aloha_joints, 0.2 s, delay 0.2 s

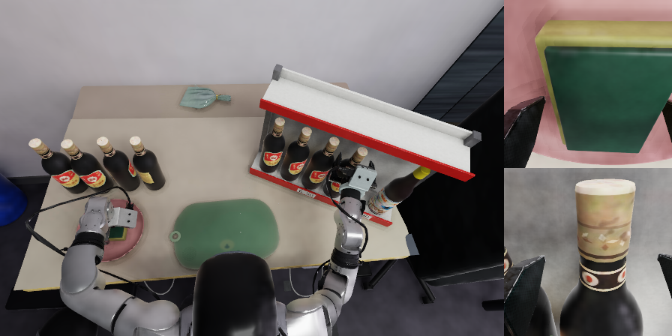R joints -32 -40 -25 -9 38 41 -14, 391 -345 225, 94 -33 3, -33 -94 -1, 81. L joints -58 75 -59 32 13 -1 -73, 277 364 23, 1 20 -98, -100 -2 -1, 81. Camera 12 15 855, 49 -10 -87, -5 -100 8
[-1.011, 1.303, -1.022, 0.552, 0.224, -0.023, -1.274, 0.99, -0.560, -0.693, -0.429, -0.155, 0.658, 0.707, -0.253, 0.99]

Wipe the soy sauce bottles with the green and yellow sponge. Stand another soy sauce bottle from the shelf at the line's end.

[-1.007, 1.295, -1.028, 0.552, 0.226, -0.021, -1.283, 0.31, -0.571, -0.694, -0.432, -0.163, 0.661, 0.715, -0.258, 0.29]
